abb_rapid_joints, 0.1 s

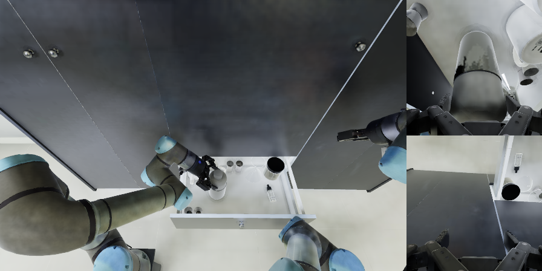R joints 45 -127 110 -96 -72 -42, 374 -448 424, 48 -2 -88, -2 100 -4, 87. L joints 45 -87 132 -165 -125 46, 336 22 171, -11 -69 -72, 99 -16 0, 87. Camera -50 59 977, 62 3 -78, 1 -100 -3
T_ROB_R: MoveAbsJ [45.4,-126.8,109.9,-96.2,-71.5,-41.8], vmax, fine, tool0;
T_ROB_R: g_MoveTo 87.3;
T_ROB_L: MoveAbsJ [45.2,-86.9,131.8,-164.6,-124.7,45.7], vmax, fine, tool0;
T_ROB_L: g_MoveTo 87.1;

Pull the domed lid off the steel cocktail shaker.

T_ROB_L: MoveAbsJ [44.3,-85.6,132.0,-166.4,-124.3,44.8], vmax, fine, tool0;
